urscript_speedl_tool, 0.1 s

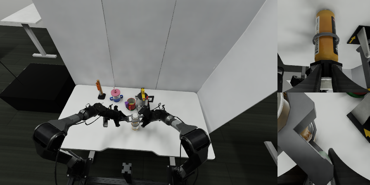R 60 827 422, -41 87 28, 56 0 83, 16. L -69 762 396, 69 71 14, -20 0 98, 13. Camera 938, 3 77 63, 100 -3 0

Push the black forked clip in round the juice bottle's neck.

speedl(in_tool([0.000, 0.000, 0.000, 0.00, 0.00, 0.00]), a=5) # right
rq_move(255) # right
speedl(in_tool([-0.038, 0.000, 0.037, 0.00, 0.00, 0.00]), a=5) # left
rq_move(255) # left
